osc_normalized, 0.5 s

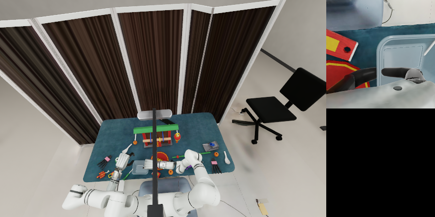R 296 130 77, 2 28 -96, 7 96 28, 4, tips 3 108 100, -9 113 133, -14 82 80, -29 82 69, -48 84 66. L 313 221 266, 35 -65 -67, 78 -19 59, 32, tips -4 95 113, 14 121 138, 14 82 76, 29 81 63, 47 85 58. Camera -106 -20 1255, 69 -2 -73, -7 -100 -4

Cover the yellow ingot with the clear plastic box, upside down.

[-0.017, -0.063, 0.005, -0.003, 0.050, -0.076, 1.00, 0.000, 0.000, 0.000, 0.000, 0.000, 0.000, 0.000, 0.000, 0.000, 0.000, 0.000, 0.000, 0.000, 0.000, 0.000, 0.000, 0.000, 0.000, 0.000, 0.000, 0.000, -0.54, 0.007, -0.036, 0.041, -0.003, 0.059, 0.013, 0.000, 0.000, 0.000, 0.000, 0.000, 0.000, 0.000, 0.000, 0.000]
